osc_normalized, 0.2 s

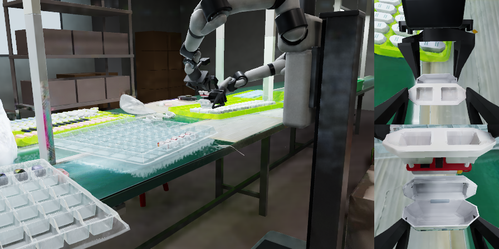R 419 14 75, -1 88 -47, 100 1 0, 61. L 417 49 155, 1 -70 -72, -100 0 -1, 60. Camera -451 1287 304, 60 -77 -20, -79 -61 -1

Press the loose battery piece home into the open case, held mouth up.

[0.000, 0.000, 0.000, 0.000, 0.000, 0.000, 0.55, 0.000, -0.089, -0.030, -0.004, -0.007, 0.005, 0.57]
